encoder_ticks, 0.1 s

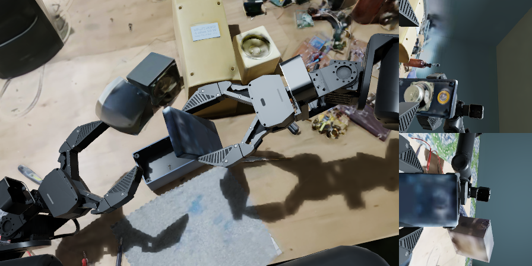R joints -77 -75 101 -125 -57 -5 32, 346 -26 247, 3 93 -37, 100 0 6, 83. L joints 12 22 -2 -107 36 -3 -60, 379 77 231, 38 -89 24, -92 -36 13, 108. Camera 146 20 813, 33 -10 -94, -29 -96 0
1174,1194,3201,626,1402,1996,2416,83,2190,2300,2021,831,2459,2012,1366,108

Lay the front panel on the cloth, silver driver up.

1232,1174,3219,662,1395,1841,2424,41,2140,2276,1973,878,2469,1989,1296,108
